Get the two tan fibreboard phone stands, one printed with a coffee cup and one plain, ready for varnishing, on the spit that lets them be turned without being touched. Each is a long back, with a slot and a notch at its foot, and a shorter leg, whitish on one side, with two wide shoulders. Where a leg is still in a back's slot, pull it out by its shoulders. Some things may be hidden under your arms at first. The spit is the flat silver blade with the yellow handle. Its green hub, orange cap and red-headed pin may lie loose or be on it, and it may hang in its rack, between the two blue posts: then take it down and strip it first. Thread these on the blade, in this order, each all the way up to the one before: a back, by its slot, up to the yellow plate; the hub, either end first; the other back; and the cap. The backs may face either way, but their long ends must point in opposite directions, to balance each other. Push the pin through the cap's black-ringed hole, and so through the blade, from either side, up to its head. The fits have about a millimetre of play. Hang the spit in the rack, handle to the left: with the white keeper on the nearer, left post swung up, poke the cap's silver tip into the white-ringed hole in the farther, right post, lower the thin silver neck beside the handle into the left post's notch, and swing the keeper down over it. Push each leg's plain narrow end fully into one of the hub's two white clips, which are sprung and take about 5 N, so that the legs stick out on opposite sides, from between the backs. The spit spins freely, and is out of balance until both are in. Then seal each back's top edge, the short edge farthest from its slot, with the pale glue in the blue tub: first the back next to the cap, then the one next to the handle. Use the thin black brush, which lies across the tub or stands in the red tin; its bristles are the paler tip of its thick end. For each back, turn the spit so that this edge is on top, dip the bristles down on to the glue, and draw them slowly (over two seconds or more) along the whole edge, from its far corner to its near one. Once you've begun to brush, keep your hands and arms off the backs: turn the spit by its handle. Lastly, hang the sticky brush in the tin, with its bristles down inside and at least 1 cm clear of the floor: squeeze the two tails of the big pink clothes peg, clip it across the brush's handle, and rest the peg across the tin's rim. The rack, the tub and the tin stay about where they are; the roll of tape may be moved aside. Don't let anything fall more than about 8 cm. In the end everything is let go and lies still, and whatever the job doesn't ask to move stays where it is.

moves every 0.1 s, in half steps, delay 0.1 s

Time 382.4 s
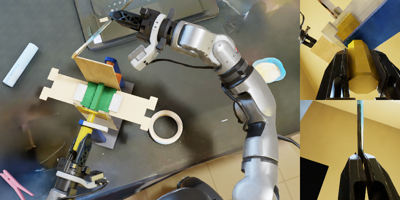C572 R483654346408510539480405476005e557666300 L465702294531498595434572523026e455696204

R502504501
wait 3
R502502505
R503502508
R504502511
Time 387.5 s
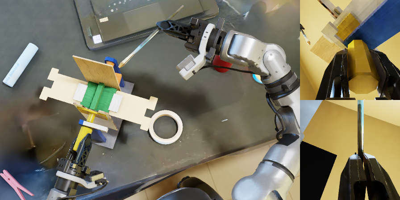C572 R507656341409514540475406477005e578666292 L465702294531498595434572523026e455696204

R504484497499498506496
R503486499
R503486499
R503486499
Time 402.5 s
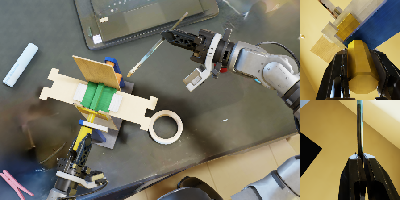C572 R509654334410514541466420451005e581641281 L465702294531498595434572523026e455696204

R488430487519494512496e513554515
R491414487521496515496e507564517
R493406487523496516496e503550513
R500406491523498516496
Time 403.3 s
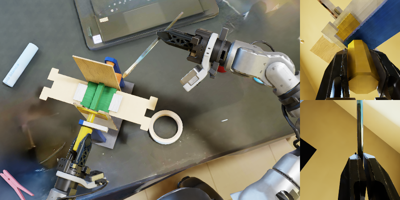C572 R507650333408509538470421447005e582654285 L465702294531498595434572523026e455696204

R508478502506502501496
R506478501505502503496
R506478501505502503496
R508478502505502503496
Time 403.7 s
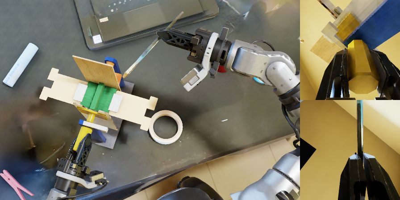C572 R507650333408510538470421447005e582654285 L465702294531498595434572523026e455696204

R508478502505502503496
R508478502505502503496
R506478501505502503496
R506478501505502503496
R506480501504502504496
R504480500504502504496
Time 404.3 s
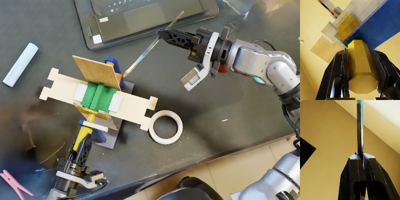C572 R507649333408509539469421447005e582654285 L465702294531498595434572523026e455696204

R504480500504502504496
R504480500
R504482500
R504482500
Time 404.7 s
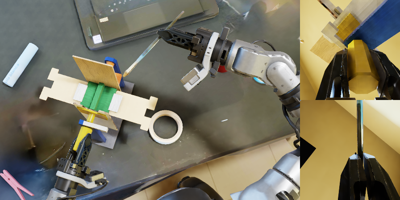C572 R507649333408509539470421446005e582654285 L465702294531498595434572523026e455696204

R504482500
R504482500
R504482500
R504482500
R503482499
R503482499
R504484500e501496498
R504482500e501496498
R504480500504502500496e501494498
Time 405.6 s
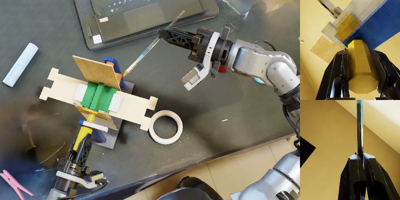C572 R508649333408509539469422446005e582654285 L465702294531498595434572523026e455696204

R504482502e501492498
R505486503506504496496e502490496
R508496506504504496496e502488496
R509500509504506493496e503486495
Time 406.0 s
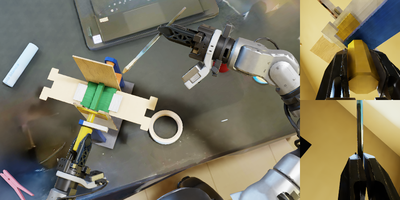C572 R508645333409507540469424443005e582652284 L465702294531498595434572523026e455696204

R511498510504506491496e503486495
R517500515504510491496e504486493
R520500519504512491496e504486491
R524498519504512491496e505484489
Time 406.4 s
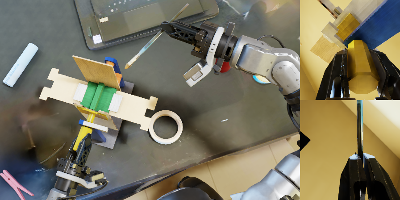C572 R509642333410508543466427440005e583650284 L465702294531498595434572523026e455696204

R528494521504514491496e505484489
R534498526504518491496e508486488
R537498525504518493496e509486487
R542494528504520493496e510488485
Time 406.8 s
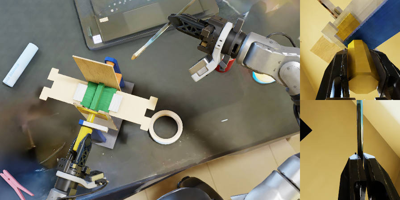C572 R513638336414508550459433439005e584647281 L465702294531498595434572523026e455696204

R548492529504520496496e510490485
R555494532502522496496e513492484
R560494532501522498496e515496483
R563492531502524501496e515498483
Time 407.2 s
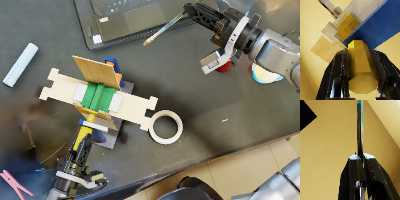C572 R521633339420505559452436440005e586646279 L465702294531498595434572523026e455696204

R567494531501524503496e516502481
R572490531501524507496e517506484
R571490529500522509496e516510486
R572496530496522512496e516518490
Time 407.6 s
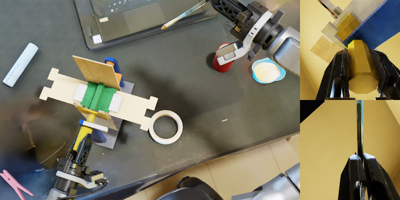C572 R532629343427500569447436444005e589646275 L465702294531498595434572523026e455696204

R572512531493522514496e516524495
R571534538487520513496e514530498
R566558547479520512496e513534502
R553568547475516510496e507532508
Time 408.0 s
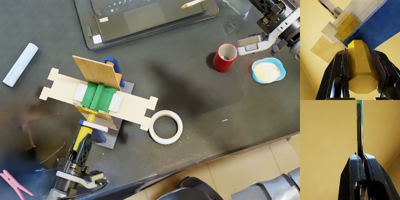C572 R545624345436488576452430448005e592650274 L465702294531498595434572523026e455696204

R543570544475512510496e504532509
R531568540477508511496e501530512
R517566538479504512496e499528515
R503564535479500510496e496528518
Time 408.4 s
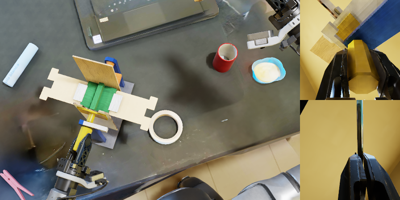C572 R552630351440488579458420456005e593656276 L465702294531498595434572523026e455696204

R490560533481498511496e491526522
R478560531479494510496e487526525
R462562530481492506496e484522528
R449556526482488504496e479518530
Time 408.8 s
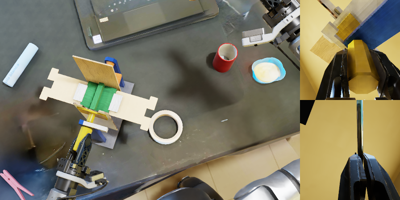C572 R550635354439487578468414461005e591661279 L465702294531498595434572523026e455696204

R437554522481486502496e476514530
R429548516483484498496e472510533
R420544512484484496496e470506532
R414538506487482494496e469500531
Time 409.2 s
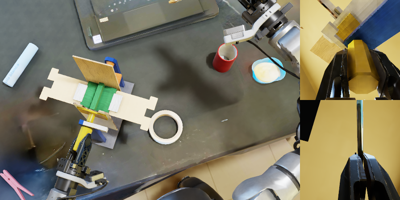C572 R539640357433489573477410464005e586664285 L465702294531498595434572523026e455696204

R411530500490480493496e467496530
R409526495492480489496e465492530
R408522487495480488496e464488527
R408518483496480485496e465484525
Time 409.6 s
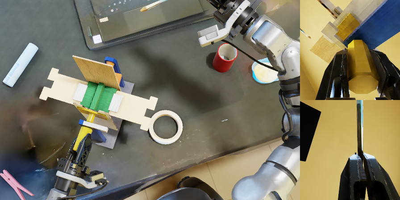C572 R523642357424491564480409464005e580663291 L465702294531498595434572523026e455696204

R413514481498482486496e464480522
R417510479501482485496e466478519
R421510474502484483496e468476515
R428506475504486482496e469474513
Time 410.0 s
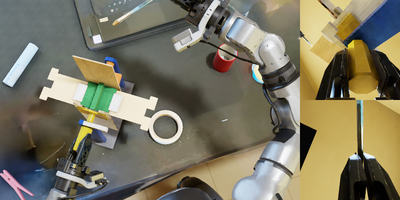C572 R505641352415496553480411460005e573660295 L465702294531498595434572523026e455696204

R435504474504488482496e470474510
R441502475506488483496e471474508
R447502476506490483496e475474505
R453502477508492484496e478474504
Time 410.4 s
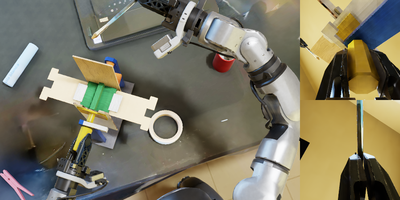C572 R494639346411500545477415453005e567655297 L465702294531498595434572523026e455696204

R460502478508494484496e481476502
R466502483507496486496e484478501
R471500486506496487496e485480499
R479500489505498489496e487482498
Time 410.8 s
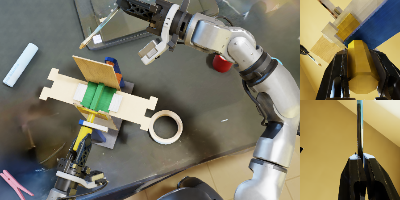C572 R486637342409504541473419448005e564652298 L465702294531498595434572523026e455696204

R486500493504500491496e492486498
R489500495504500493496e495490497
R495500497e496492498
Re501494498
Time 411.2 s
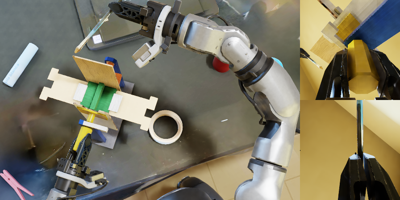C572 R484637340408506540471421446005e562650298 L465702294531498595434572523026e455696204

hold
R504498502
R504498502
R504496502
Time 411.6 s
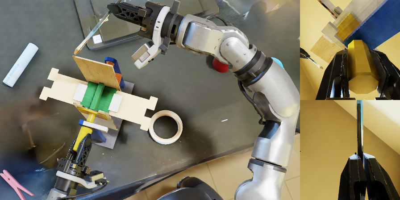C572 R484638340408507540471421446005e562650298 L465702294531498595434572523026e455696204

R504498502
R504498504
R504498504
R504498504
R504498502
hold
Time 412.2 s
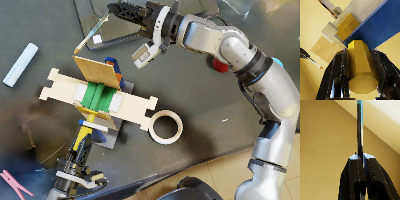C572 R484637340409507540470421446005e562649297 L465702294531498595434572523026e455696204

hold
hold
hold
hold
hold
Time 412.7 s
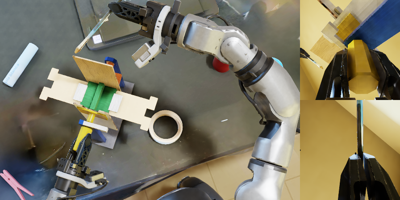C572 R484637340409507540470422446005e562649297 L465702294531498595434572523026e455696204

hold
R494506504
R487514504
R484518505
R487520509
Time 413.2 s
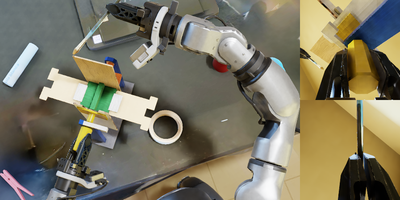C572 R483638340408507540471421446005e561649298 L465702294531498595434572523026e455696204

R491520509
R493520505
R496520507
R496516504
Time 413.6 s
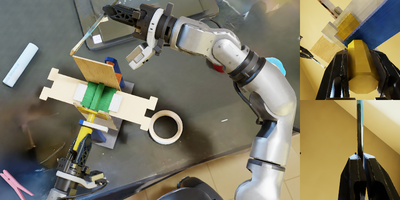C572 R481641342409507541470421446005e560651298 L465702294531498595434572523026e455696204

R496514503
R499514502
R499514502
R501508503
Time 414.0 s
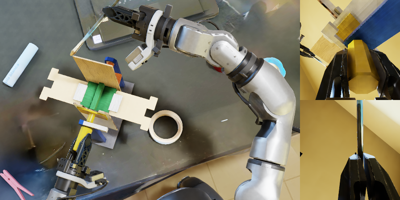C572 R481643341409507540471421446005e560651298 L465702294531498595434572523026e455696204

R501504503
R501504503
R501504503
R501504503
R501504503
R501504503
R503504504
R501504503
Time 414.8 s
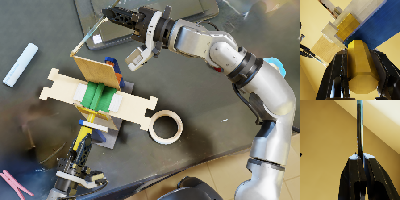C572 R481643341409507540470421446005e561652298 L465702294531498595434572523026e455696204

hold
R502506501
R500510500
R500510500
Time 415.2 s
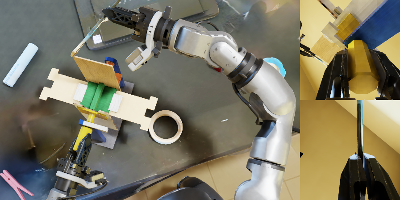C572 R481644342409507540470421446005e561652298 L465702294531498595434572523026e455696204

R501508503
R500508500
R502508501
R502504501
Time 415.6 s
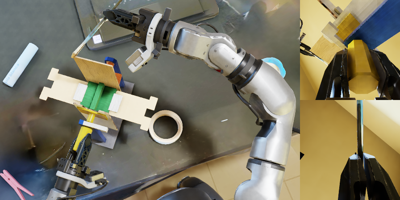C572 R481645342409507540470421446005e561653299 L465702294531498595434572523026e455696204

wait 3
R500504500
R499506497
R499506497
hold
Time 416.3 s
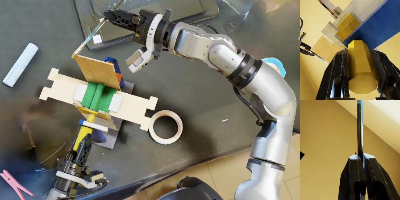C572 R481646341409507540470421446005e561653299 L465702294531498595434572523026e455696204

hold
hold
hold
hold
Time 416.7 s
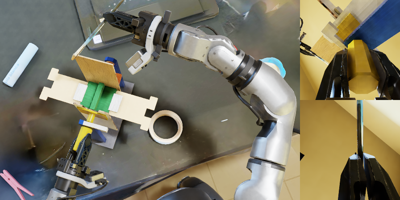C572 R481646341409507540470421446005e561653299 L465702294531498595434572523026e455696204

hold
R502498505
R503500508
R504500511
R502498510
R501498507
R500500504
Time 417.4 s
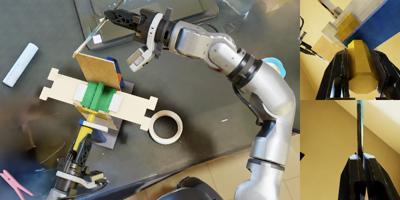C572 R481646342409507540471421446005e561653299 L465702294531498595434572523026e455696204

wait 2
R503502499
R508502497
R513502496
R513502496
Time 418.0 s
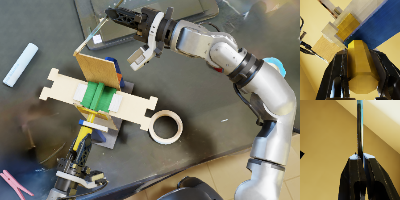C572 R483646343409506540470422445005e562653298 L465702294531498595434572523026e455696204

R512504495
R512504495
R513504496
R513504496
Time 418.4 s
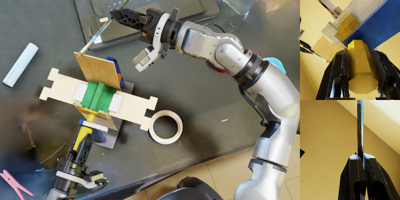C572 R484646342409506540470422445005e564653298 L465702294531498595434572523026e455696204

R513504496
R513504496
R513504496
R513504496
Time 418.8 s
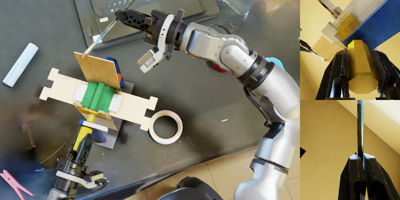C572 R487646341409506541470422445005e566653297 L465702294531498595434572523026e455696204

R512504495
R512504495
R512504495
R513504496
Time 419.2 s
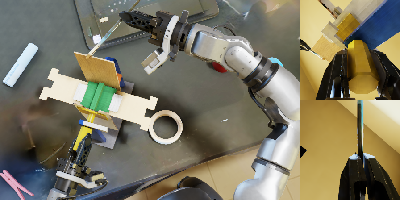C572 R489645341409506541470422445005e569652296 L465702294531498595434572523026e455696204

R514504494
R514504494
R513504493
R512506495
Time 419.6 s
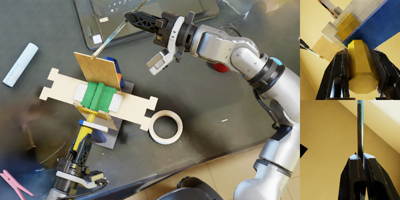C572 R491645340409506541470422445005e570652295 L465702294531498595434572523026e455696204

R512506495
R512504495
R513504493
R514504494
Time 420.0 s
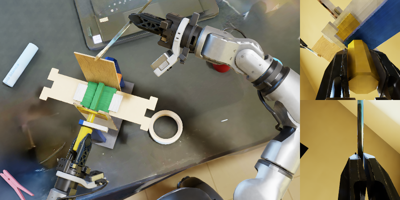C572 R494645339409506541470422445005e573652294 L465702294531498595434572523026e455696204

R514504494
R512506495
R512506495
R512504495
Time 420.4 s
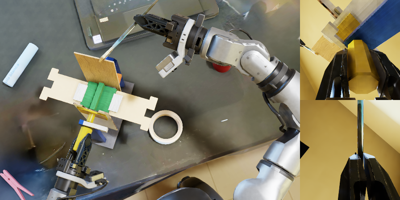C572 R496645339409506541470422445005e575652293 L465702294531498595434572523026e455696204

R513504493
R513504493
R512506495
R513504496
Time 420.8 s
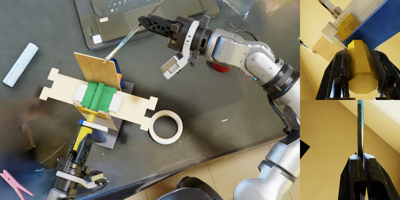C572 R498645338409506541470422445005e576651292 L465702294531498595434572523026e455696204

R513504496
R514504494
R507504495
R504506497
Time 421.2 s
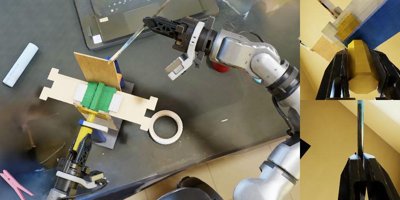C572 R500645337409506541470422445005e578651290 L465702294531498595434572523026e455696204

R501506498
R501506498
R500504500
R500504500
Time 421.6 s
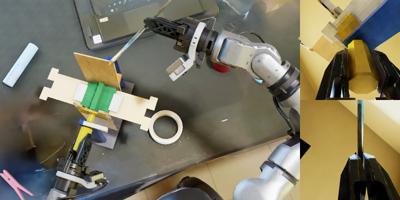C572 R501645337409506541470422445005e578651290 L465702294531498595434572523026e455696204

R500504500
R500504500
R500504500
R500504500
R500504500
R500504500
R500504500
R500504500
R500504500
R500504500
R500504500
hold
R503502499
R505502498
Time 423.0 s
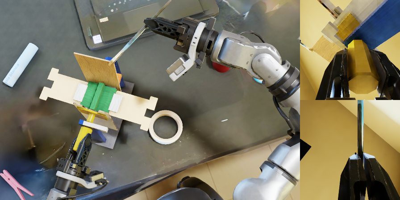C572 R501646337409506540470422445005e578651290 L465702294531498595434572523026e455696204

R515502496
R524502496
R545510504504500493496
R558514513508500488496
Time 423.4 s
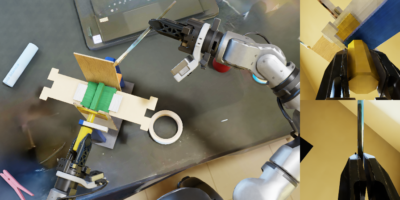C572 R505647337409508541469422446005e580651288 L465702294531498595434572523026e455696204

R567522527513500484496 L498500499497500492490
R570530535513500479496 L498500499496500482490
R565532535513500479496 L498500499494500477490
R570534535513502478496 L498500499489498468490
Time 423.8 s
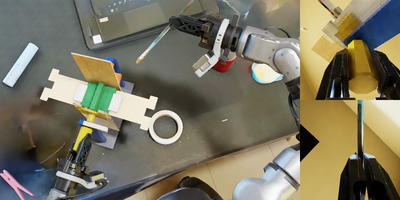C572 R516651342410515541461429441005e582650287 L465702294531498595440577521026e455696204

R570532535516502477496 L498500499487498458490
R570534535516502477496 L498500499486498453490
R572534534516502477496 L497500501484500452490
R572538531517502475496 L497500501485500450490
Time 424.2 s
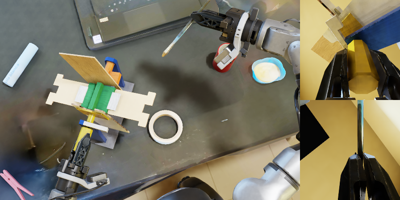C572 R526656347412522543453439436005e582650287 L465701294530497595458589516026e456696204

R572538531517504475496 L497500501484500452490
R571538529517502475496 L497500501484500452490
R573540528519502476496 L497500501482500451490
R574542526517502475496 L497502501482500451490
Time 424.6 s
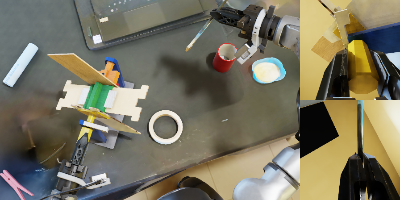C572 R539663353417530547445453431005e582651287 L465701294529497596488599507026e456697204

R576542522519504476496 L498502499482500451490
R577542521520504474496 L498502499482500451490
R577542516521502475496 L498502499483500453490
R577538512523502476496 L500502500483500453490
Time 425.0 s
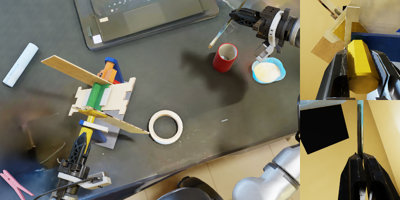C572 R552670356422535552438469428005e582653287 L465701294528497596517599498026e456697204

R577540507523504476496 L500502500482500451490
R572538503522504478496 L499502502482502451490
R572532498524504479496 L499502502482502451490
R572532491526504479496 L499502502482502451490
